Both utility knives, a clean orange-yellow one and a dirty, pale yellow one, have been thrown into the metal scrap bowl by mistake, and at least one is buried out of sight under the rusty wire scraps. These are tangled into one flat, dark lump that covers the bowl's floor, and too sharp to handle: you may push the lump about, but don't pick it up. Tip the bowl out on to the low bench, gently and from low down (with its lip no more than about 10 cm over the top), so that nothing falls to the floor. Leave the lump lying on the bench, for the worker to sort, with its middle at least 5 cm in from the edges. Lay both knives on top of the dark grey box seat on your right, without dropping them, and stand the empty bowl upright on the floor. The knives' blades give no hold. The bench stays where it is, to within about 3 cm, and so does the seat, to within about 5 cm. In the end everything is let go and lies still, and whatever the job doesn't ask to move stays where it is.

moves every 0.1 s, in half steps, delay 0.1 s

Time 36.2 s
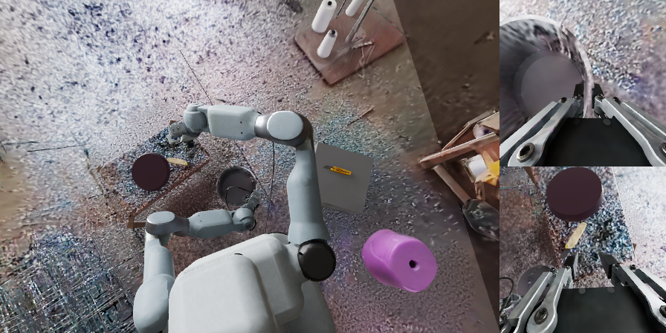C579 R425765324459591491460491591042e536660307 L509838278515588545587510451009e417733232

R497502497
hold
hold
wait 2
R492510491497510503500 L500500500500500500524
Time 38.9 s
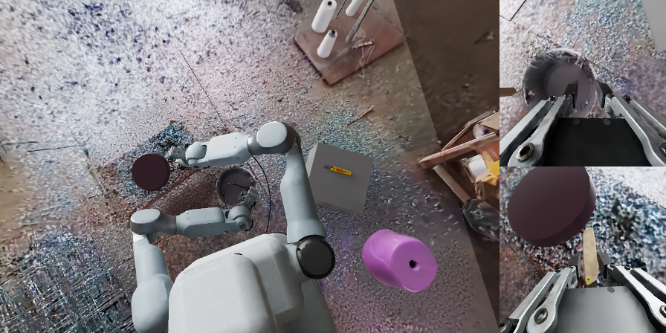C579 R413789312448585510519501598028e530677306 L505815279514588545587511452031e407725235

R500500500500500500476
R501500501500500500476
R501500501500500500475
R504490499
R509480497
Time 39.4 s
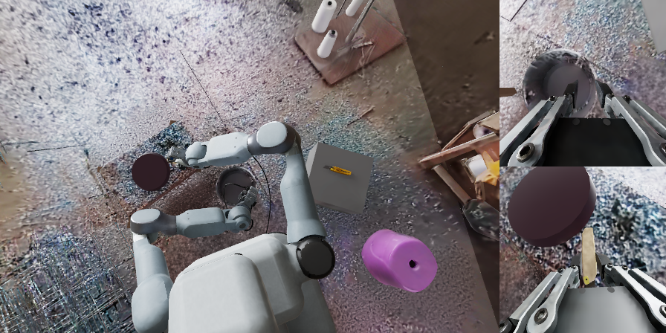C579 R413788312448585510519501598026e530676306 L505815279514588545587511452031e407725235

R510466496
R509458492e507454504
R506454492e503450503
R507458493
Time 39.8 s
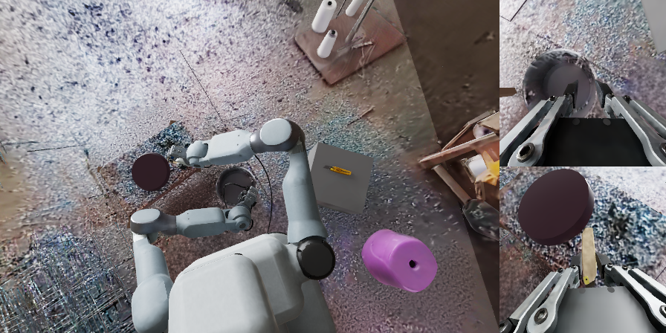C579 R415782311448585509520501598026e532671307 L505815279514588545587511452031e407725235

R506470494
R506478494
R500486494
R499492496
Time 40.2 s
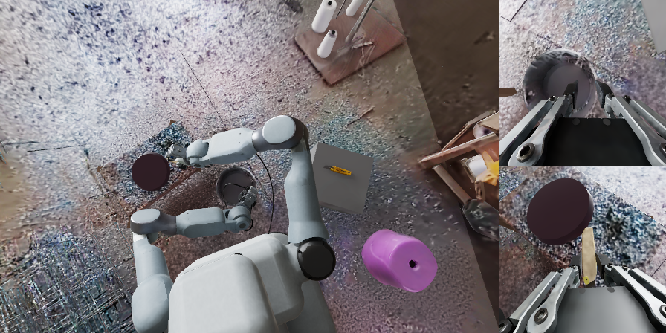C579 R417777311448585510519500598026e534666307 L505815279514588545587511452031e407725235

R497496497
R499496499
R499496499
R497496497
R497498497
R499498499
